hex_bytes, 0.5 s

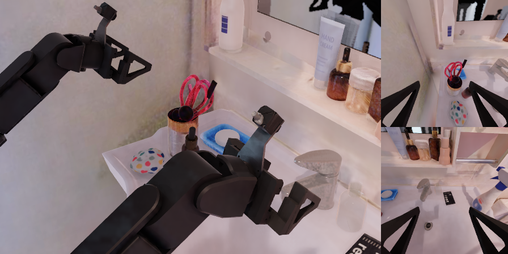R 138 404 506, 78 39 48, 53 -3 -85, 99. L -121 380 906, 77 32 55, 57 4 -82, 97. Camera 636, 0 52 85, 100 0 0

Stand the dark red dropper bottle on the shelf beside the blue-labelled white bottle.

81D7F67FB80080080002654BA4C91B8C771978B3F1
